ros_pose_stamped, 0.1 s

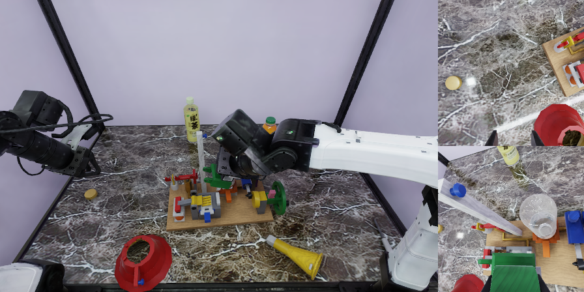R 244 -21 234, 64 34 -69, 9 -92 -37, 35. L 239 332 224, 42 -22 -88, -30 -95 9, 30. Camera -171 -6 653, 76 1 -65, 0 -100 -1
right_pose: {position: {x: 0.2444, y: -0.0214, z: 0.2343}, orientation: {x: -0.919, y: 0.024, z: -0.342, w: 0.194}}
right_gripper: {position: 0.0349}
left_pose: {position: {x: 0.2387, y: 0.3324, z: 0.2237}, orientation: {x: 0.960, y: -0.136, z: 0.232, w: 0.081}}
left_gripper: {position: 0.0301}

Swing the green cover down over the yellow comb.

right_pose: {position: {x: 0.2491, y: 0.0033, z: 0.2062}, orientation: {x: -0.909, y: 0.039, z: -0.357, w: 0.211}}
right_gripper: {position: 0.0216}
left_pose: {position: {x: 0.2386, y: 0.3326, z: 0.2237}, orientation: {x: 0.960, y: -0.135, z: 0.232, w: 0.081}}
left_gripper: {position: 0.0305}
